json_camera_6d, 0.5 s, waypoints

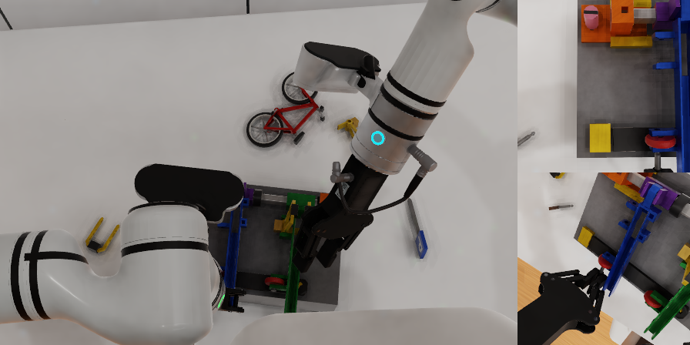R 63 93 632, -37 78 50, 77 -4 64, 30. L -60 154 685, 0 29 96, 99 11 -4, 7. Camera 753, 0 -43 -91
{"right": {"position": [0.063, 0.093, 0.632], "rotation": [-0.518, -0.624, 0.585, 0.771, -0.044, 0.636], "gripper": 0.030}, "left": {"position": [-0.060, 0.154, 0.685], "rotation": [0.115, -0.951, 0.287, 0.993, 0.110, -0.036], "gripper": 0.007}}

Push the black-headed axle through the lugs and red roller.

{"right": {"position": [0.053, 0.093, 0.637], "rotation": [-0.470, -0.649, 0.598, 0.788, -0.003, 0.616], "gripper": 0.029}, "left": {"position": [-0.058, 0.152, 0.685], "rotation": [0.104, -0.953, 0.285, 0.995, 0.099, -0.033], "gripper": 0.000}}
